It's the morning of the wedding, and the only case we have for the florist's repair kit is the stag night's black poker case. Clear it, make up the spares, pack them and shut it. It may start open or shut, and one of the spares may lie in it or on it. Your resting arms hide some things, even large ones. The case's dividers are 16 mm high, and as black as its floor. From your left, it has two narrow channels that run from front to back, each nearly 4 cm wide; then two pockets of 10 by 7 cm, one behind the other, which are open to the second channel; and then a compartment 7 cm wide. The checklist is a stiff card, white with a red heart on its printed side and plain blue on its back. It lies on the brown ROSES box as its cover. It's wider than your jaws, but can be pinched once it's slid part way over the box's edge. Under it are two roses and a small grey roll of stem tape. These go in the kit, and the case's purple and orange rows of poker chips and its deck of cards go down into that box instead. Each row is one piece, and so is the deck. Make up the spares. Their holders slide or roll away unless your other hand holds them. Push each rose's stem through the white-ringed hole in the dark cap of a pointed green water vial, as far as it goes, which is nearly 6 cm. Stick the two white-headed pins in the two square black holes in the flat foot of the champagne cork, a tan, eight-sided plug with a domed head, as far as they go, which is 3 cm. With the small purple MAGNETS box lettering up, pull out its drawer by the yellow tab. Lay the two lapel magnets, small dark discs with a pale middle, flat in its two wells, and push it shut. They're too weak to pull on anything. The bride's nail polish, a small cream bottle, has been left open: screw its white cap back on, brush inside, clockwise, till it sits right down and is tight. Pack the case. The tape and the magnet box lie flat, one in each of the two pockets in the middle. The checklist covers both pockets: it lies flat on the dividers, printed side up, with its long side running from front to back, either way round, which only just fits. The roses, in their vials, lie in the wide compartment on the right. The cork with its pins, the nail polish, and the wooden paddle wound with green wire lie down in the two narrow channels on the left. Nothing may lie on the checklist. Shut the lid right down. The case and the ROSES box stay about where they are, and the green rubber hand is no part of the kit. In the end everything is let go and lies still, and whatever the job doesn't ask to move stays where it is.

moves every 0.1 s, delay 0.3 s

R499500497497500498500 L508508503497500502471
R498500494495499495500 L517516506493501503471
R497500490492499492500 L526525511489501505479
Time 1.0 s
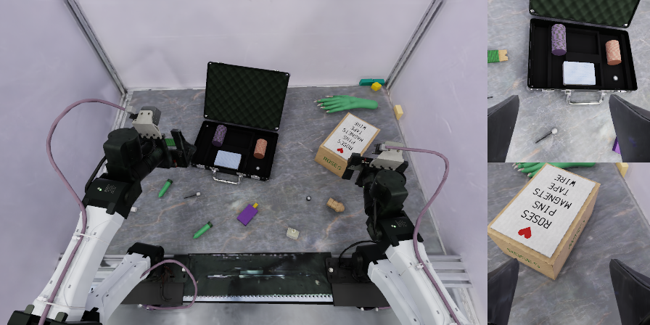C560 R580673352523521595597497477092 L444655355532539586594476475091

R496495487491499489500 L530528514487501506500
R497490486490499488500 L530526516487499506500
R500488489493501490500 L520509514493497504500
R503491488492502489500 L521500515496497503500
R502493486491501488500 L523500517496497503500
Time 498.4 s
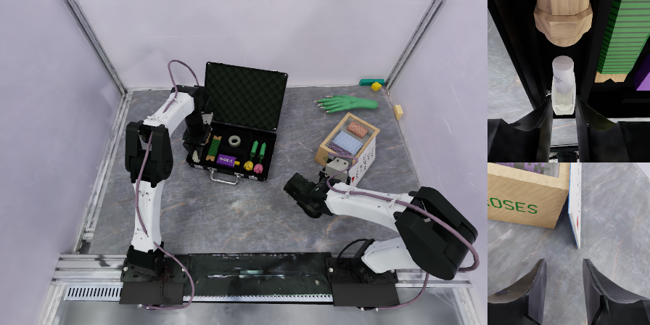C560 R567696344565533569576477439036 L445708378498600492597500477020

R503498500502500497500
R502500499
R502501498
R502502498
R501502498
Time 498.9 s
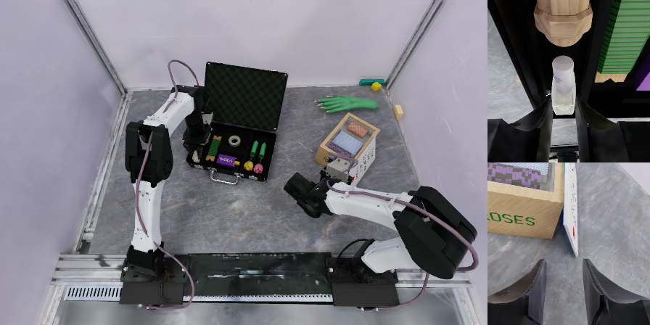C560 R568693345567527569574478437036 L445708378498600492597500477020

hold
hold
hold
R507504502499497500500 L500500500500500500514
R514507504499494500500 L500500500500500500511
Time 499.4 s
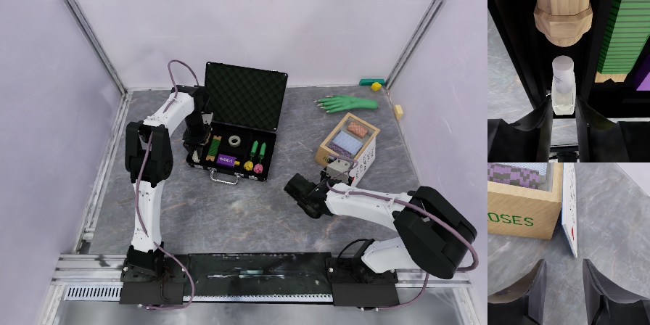C560 R569694345567527569574478437036 L445708378498600492597500477020

R519508509500493501500 L500494500500500500510
R512505518501492503500 L500490500
R502503524501491504500 L500486501
R495501523501491504500 L500486502
R491499520501491504500 L501482502
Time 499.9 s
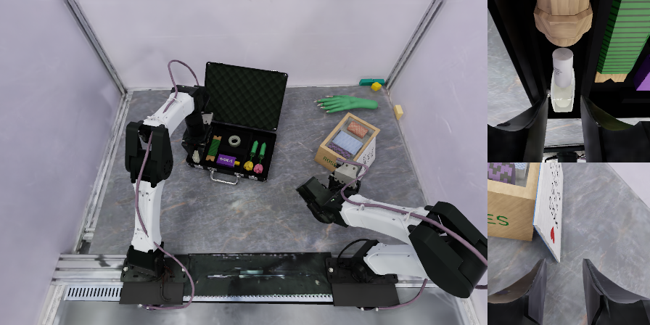C560 R578697343567526570574474438036 L445708378498600492597500477031

R490498517502493504500 L501481502
R492499514502494504500 L501480502
R494501512501495504500 L501480502
R495503511501496504500 L501480502
R495503510500496504500 L500480501
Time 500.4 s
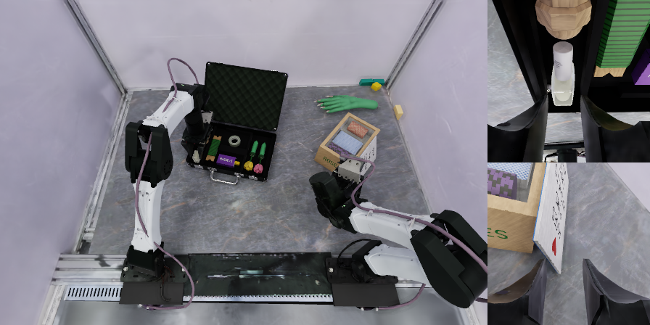C560 R579697348564526573577474442036 L445706378498600492597500477031

R495504509500496504500 L500482501
R494504508500496504500 L500486500
R494504506500496504500 L500488500
R493504506500496504500 L501489501
R493504505500497503500 L501490502
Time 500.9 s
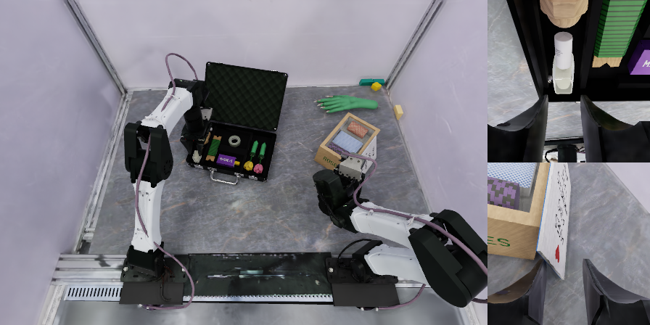C560 R580697349563526573577474442036 L445702378498600492597500477031

R494504505500497503500 L501490502
R494503504500497503500 L501492502
R495502504500498503500 L500495500
R497500502 L500497500
R499500501
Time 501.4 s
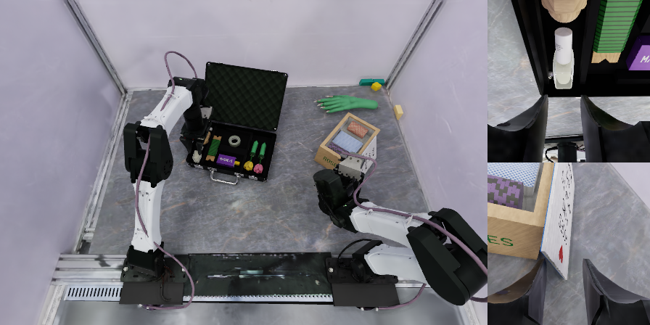C560 R579698350561527574579475444036 L445701379498600493597500477031

hold
hold
hold
hold
hold
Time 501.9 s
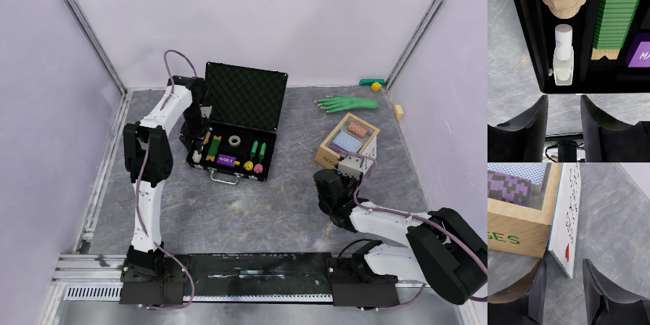C560 R578699351560528575580476445036 L445700379498600493597500477031

R501499502498503496482 L500498506503500496540
R501498503496505493482 L500497511505500492540
R502498506494508489487 L500495520509500486540
R505496507494510487500 L499495528513501481515
R508495506496509489500 L500496533515502477510
R510495505498507492500 L502498535516504475500
R508494502501504495482 L504501534515505474500
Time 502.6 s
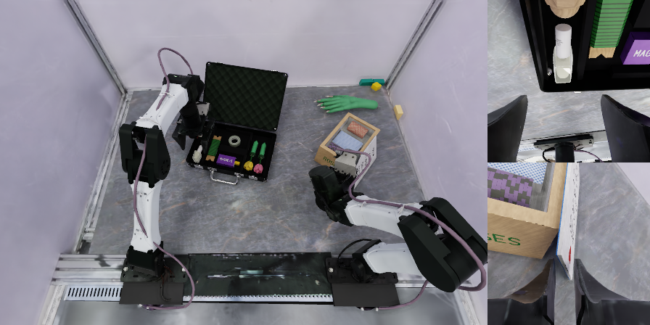C560 R578700353565529570576467444018 L444697381508600498598492480082

R507493501501503496482 L507503534515506474500
R503493502502502497490 L508503534516506473500
R500495502 L508502534517506473500
R502489501 L508500535518506473500
R503483500 L508497536519505473500
